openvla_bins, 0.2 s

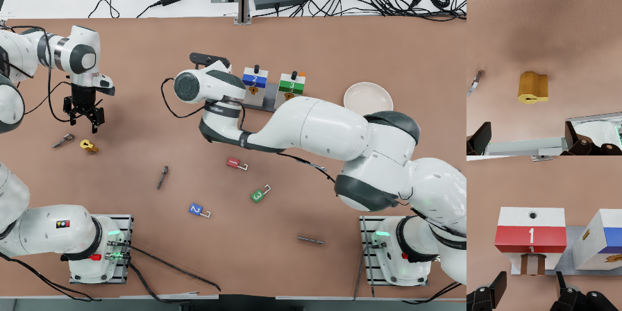R -65 -249 1011, 14 -24 96, 98 19 -9, 62. L -554 -97 1030, -25 85 46, 93 34 -13, 89. Camera 1043, -2 -32 -95

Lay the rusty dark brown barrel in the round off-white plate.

128 128 129 128 128 128 184 128 128 128 128 128 128 255
